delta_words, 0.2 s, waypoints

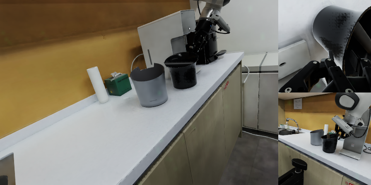R 267 131 783, -56 82 -12, -66 -54 -52, 36. Camera 291, -9 34 94, 97 25 0

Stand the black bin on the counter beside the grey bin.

R right 7 up 25 tipaway 0 open 2
